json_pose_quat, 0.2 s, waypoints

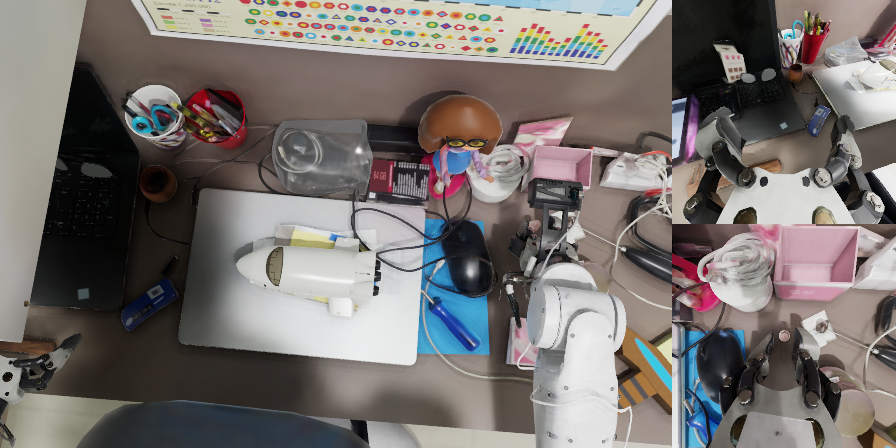R 462 -347 41, 67 -1 -74, -1 -100 0, 27. L 255 351 150, 94 -23 -26, -25 -97 -2, 120. Camera 203 -59 1029, 23 2 -97, 9 -100 0
{"right": {"position": [0.462, -0.347, 0.041], "rotation": [0.003, 0.934, -0.006, 0.357], "gripper": 0.027}, "left": {"position": [0.255, 0.351, 0.150], "rotation": [0.069, 0.788, -0.105, 0.603], "gripper": 0.120}}

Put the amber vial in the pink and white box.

{"right": {"position": [0.463, -0.348, 0.041], "gripper": 0.026}}
